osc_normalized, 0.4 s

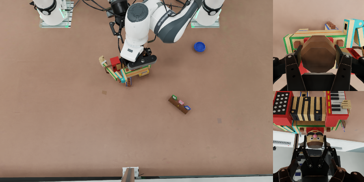R 386 5 317, 81 29 -50, -33 94 1, 70. L 466 32 229, 2 -1 -100, 30 -95 1, 63. Camera 885 16 1050, -32 2 -95, 1 100 2

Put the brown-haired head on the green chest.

[0.000, 0.000, 0.000, 0.000, 0.000, 0.000, -0.57, -0.003, 0.004, -0.009, 0.000, 0.000, 0.000, 0.50]
